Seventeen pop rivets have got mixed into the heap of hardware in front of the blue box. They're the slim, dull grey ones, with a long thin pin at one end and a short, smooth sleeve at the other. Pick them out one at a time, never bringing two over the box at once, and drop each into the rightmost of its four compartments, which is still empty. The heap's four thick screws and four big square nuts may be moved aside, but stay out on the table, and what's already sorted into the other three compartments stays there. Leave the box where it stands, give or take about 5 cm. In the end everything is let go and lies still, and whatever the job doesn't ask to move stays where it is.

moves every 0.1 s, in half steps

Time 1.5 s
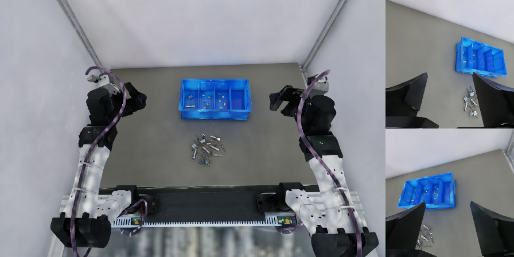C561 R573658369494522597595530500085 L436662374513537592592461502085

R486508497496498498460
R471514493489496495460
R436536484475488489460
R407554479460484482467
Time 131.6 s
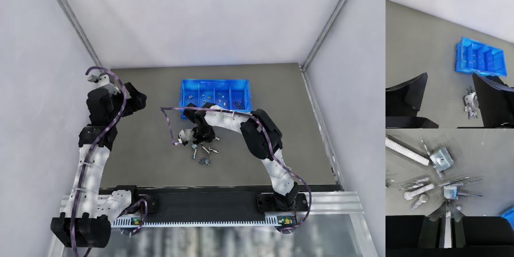C561 R507735360493600497469500595005 L436662374513537592592461502084

R503502494498500498495
R503502494498500498495
R503502494
R504502496
R504502496
R504502496
R504502496
R504502496
R504502496
R504502496
R504490496498500500495
R504480496496500502495
R504452496495500509495
R504424496493500515495
R504402496492500519495
R498382502494500523495
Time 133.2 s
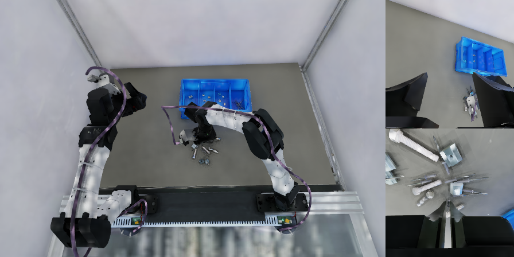C561 R508732358491599492469505595005 L436662374513537592592461502084

R493386511500500522495
R491400511502500520495
R494428505502498516495
R496446502501500512495
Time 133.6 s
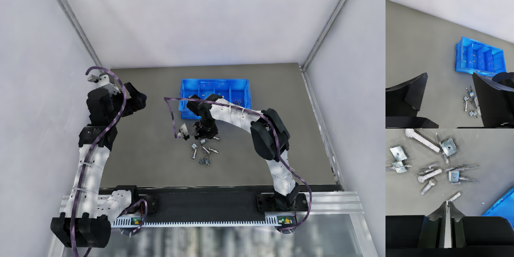C561 R508724359486599491469504595005 L436662374513537592592461502084

R495450507503500510495
R493452509505500510495
R493452511505500510495
R493452513505500512495
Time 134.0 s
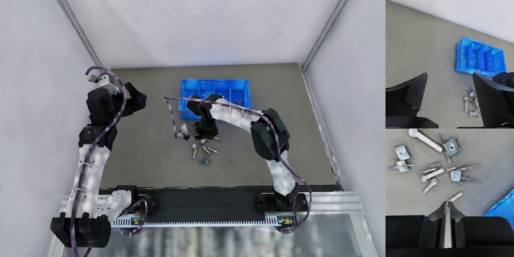C561 R508724358486599490469505595005 L436662374513537592592461502084

R491454511505500512495
R495466507505500508495
R498482502
hold
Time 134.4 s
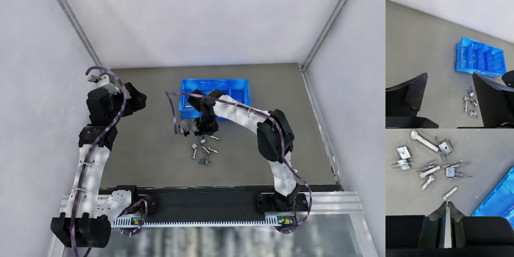C561 R507717360481598494469500595005 L436662374513537592592461502084

R502510498
R500512500
R500510500
R500510500
R500510500
R500510500
R500510502
R500510502
R500510500
R500508500
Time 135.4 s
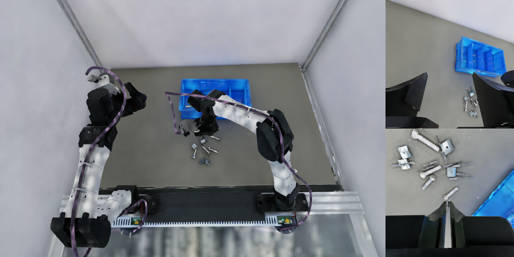C561 R507717360482598493468501595005 L436662374513537592592461502084

R500504500
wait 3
R515492507500508502495
R529484511498516502495
R555468525499536506495
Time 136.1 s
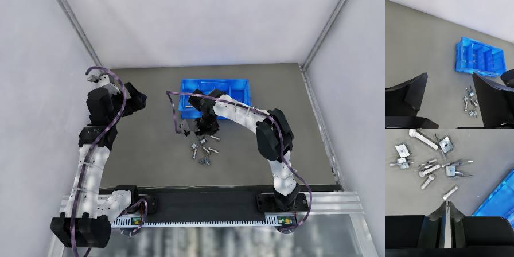C561 R509718361482598493471502596005 L436662374513537592592461502084

R576452532497556510495
R591438541499572514495
R591426545502578518495
R585430550504582520495
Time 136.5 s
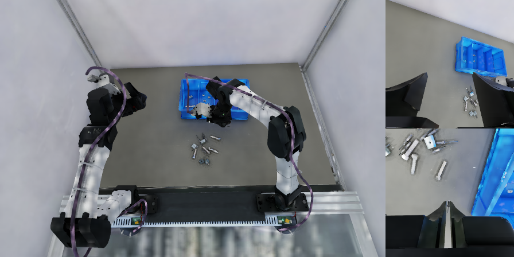C561 R523712370477597500504501600005 L436662374513537592592461502084

R580440554504582520495
R573454563504584520495
R566460576508584519495
R554462593512584521495
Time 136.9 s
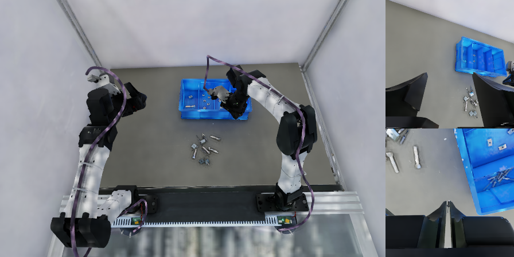C561 R537708379474596510544503590005 L436662374513537592592461502084

R543462610518586520495
R533470623520586518495
R529488628518588514495
R525512626517588510495
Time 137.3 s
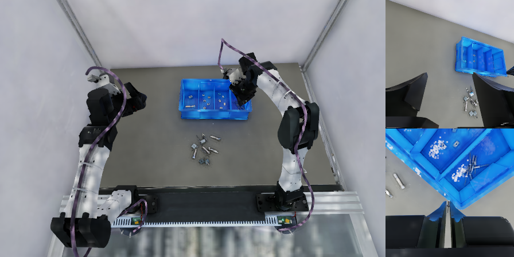C561 R543704393474593525572502570005 L436662374513537592592461502084

R523522624519590510495
R517548605519574508495
R509566592519558506495
R505560568519538504495
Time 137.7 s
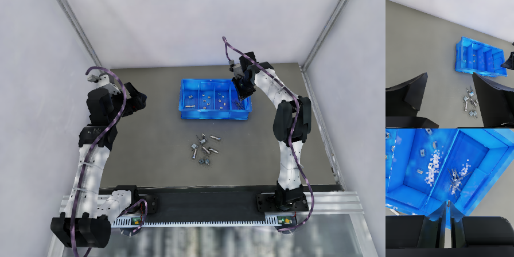C561 R546714408483592536592502539005 L436662374513537592592461502084

R503554546514524503495
R503532528512516501495
R502510524512510501495
R504500522512508499495
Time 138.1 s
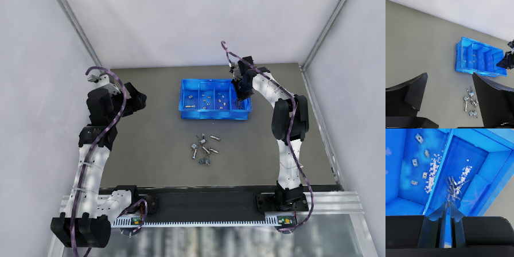C561 R546720410484591539594502534005 L436662374513537592592461502084

R504500518510508499495
R505500514508506499495
R505502512506506499495
R505500510506506499495
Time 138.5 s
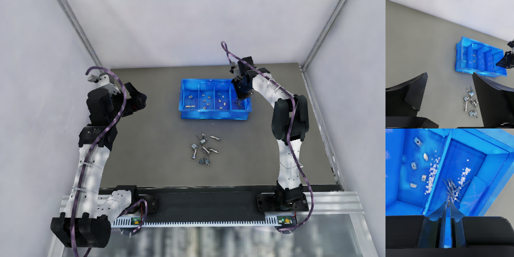C561 R546720411485590541595501533005 L436662374513537592592461502084

R503496508504504500495
R503494506
R502492502
R500494502
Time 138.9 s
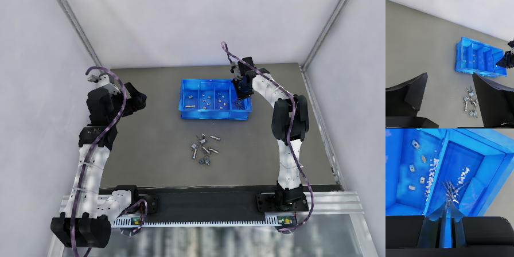C561 R546720412486590542595500531005 L436662374513537592592461502084

R500494502
R498494502
R498494502
R498494500
R498494500
R498494500
R498494500
R498494500
R498494500
R498494502
R498494500
R500496500
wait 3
R500500498500500500514
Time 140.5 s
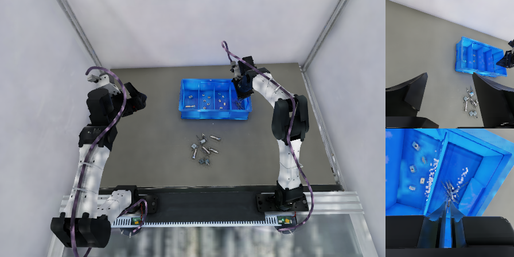C561 R546720412486589543595500531005 L436662374513537592592461502084

R500500498500500500513
R500500498500500500512
hold
hold
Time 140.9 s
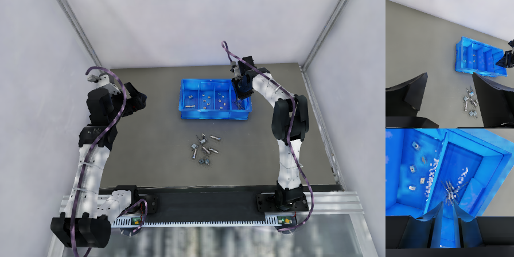C561 R546720412486589542595500531017 L436662374513537592592461502084

hold
hold
R500482498
R500464496
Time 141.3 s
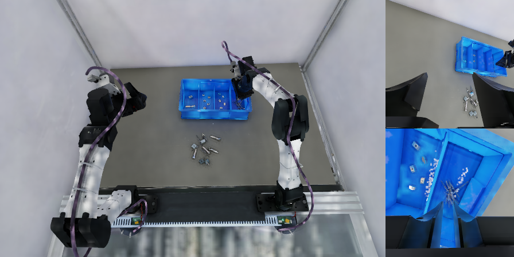C561 R546720412486589542595500531017 L436662374513537592592461502084

R485432467496498498500
R468400445494496497500
R448408401489494495500
R424428367485492493500
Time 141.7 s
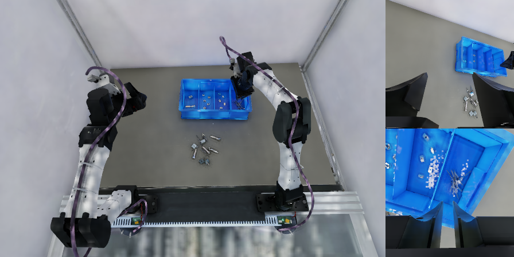C561 R545711407487591539595500532017 L436662374513537592592461502084

R415470340479490492500
R422510327473492489500
R432536330471496487500
R437542336472498485500
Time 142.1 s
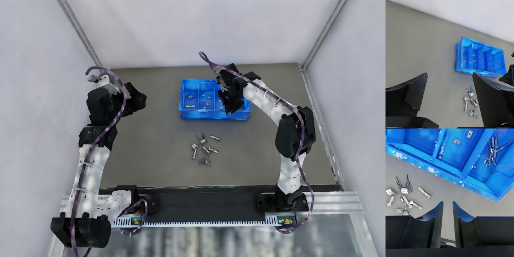C561 R529707380486595529591501540017 L436662374513537592592461502084

R436540342476498486500
R434538344478498486500
R434544346478500486500
R438552349478500486500
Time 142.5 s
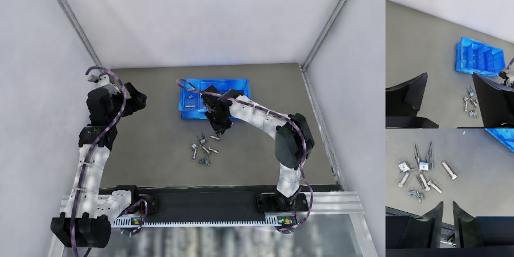C561 R516712357490598518589501546017 L436662374513537592592461502084

R443564353478502484500
R447572357478502484500
R458564386485504487500
R469564413489504487500
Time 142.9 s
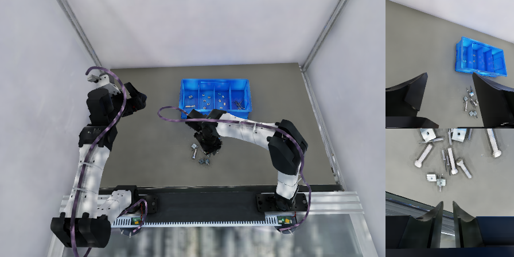C561 R507718336493599510587501549017 L436662374513537592592461502084

R485552451491506491500
R496542476493508491500
R503534488495506492500
R505530489495504492500
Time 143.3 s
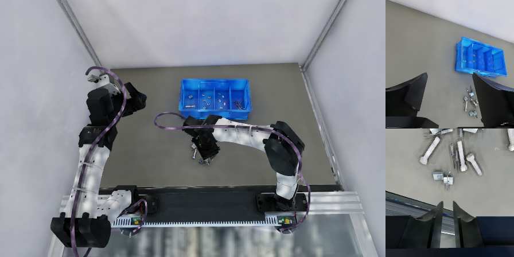C561 R505721333494599509589501546017 L436662374513537592592461502084

R507530489495502490500
R507530489495500490500
R509528489495500490500
R507518491497498494500
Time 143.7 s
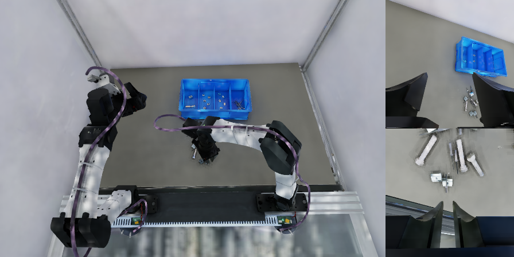C561 R506724332497600507589499546017 L436662374513537592592461502084

R501506494
hold
R496496502
R498496502
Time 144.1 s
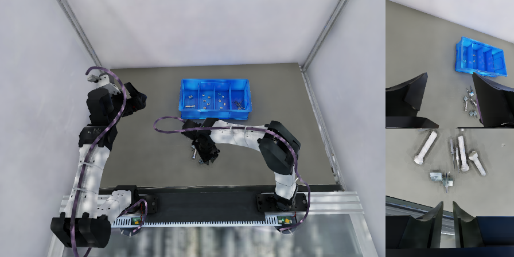C561 R506725332498600506589499546017 L436662374513537592592461502084

R500496504
R500496502
R500496502
R500496502
R500496502
R500496502
R500496502
R500496502
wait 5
R498512498500502500500
R497526494
R497542492
R499554488
R497552490
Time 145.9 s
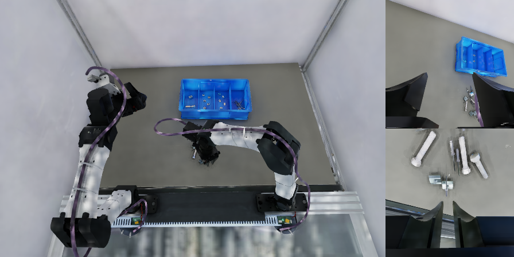C561 R506728331497600507589499546017 L436662374513537592592461502084

R495546494
R496540496
R500538496
R501534494498504496500
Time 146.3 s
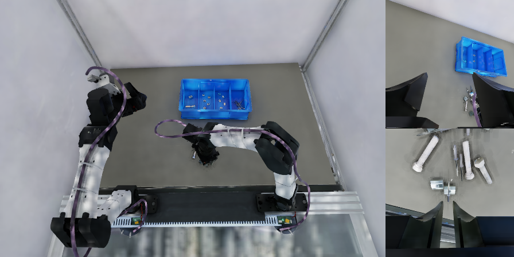C561 R505731331495600508589500546017 L436662374513537592592461502084

R505534493495504494500
R505532493495504494500
R505532493495504494500
R505530493495504494500
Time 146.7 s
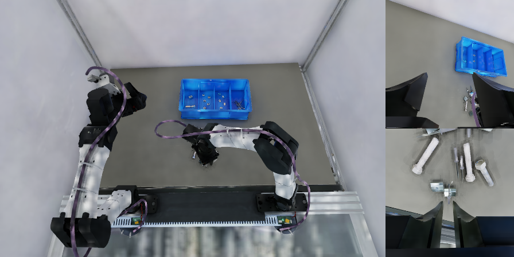C561 R505732331495600509589500546017 L436662374513537592592461502084

R507528491495504494500
R507526491495502494500
R507526491495502494500
R507524491495502494500
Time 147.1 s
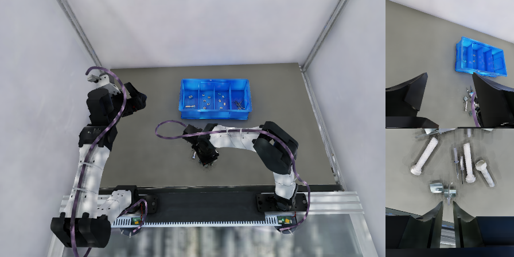C561 R505733331496600508589500546017 L436662374513537592592461502084

R505522493495502494500
R503514494
R502504498
hold
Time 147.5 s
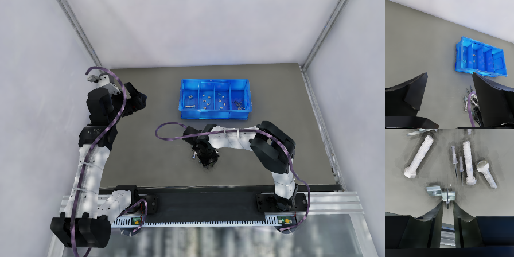C561 R506735331498600507589499545017 L436662374513537592592461502084

hold
R500500498500500500482
R500500498500500500482
R496500498498500502489
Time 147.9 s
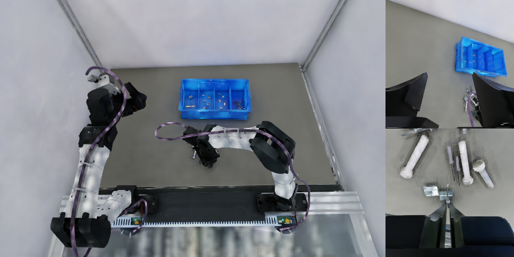C561 R507735331499600508589497545004 L436662374513537592592461502084

R491500495
R491500495
R494500497
R494500497
R494500497
R494500497
R494500497
R494500497
R494500497
R494500497
R494500497
R494490497500500504496
R494480497
R494452497507500507496
R494422497513500509496
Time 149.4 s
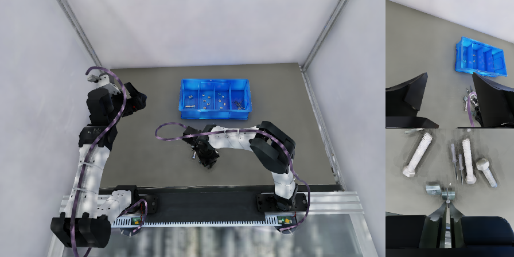C561 R506735330498600507589498545004 L436662374513537592592461502084

R498400500519500510496
R503386506521500510496
R509402511519502506496
R511422513516502500496
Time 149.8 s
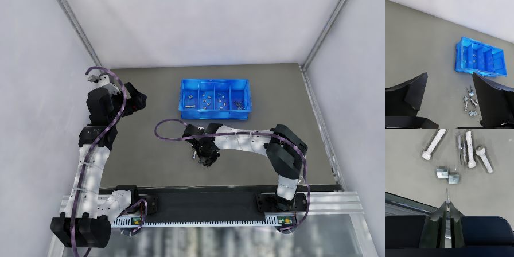C561 R504724329491599512589502545004 L436662374513537592592461502084

R511446513514502499496
R509458513512500497496
R507462513512500499496
R506460516512500501496
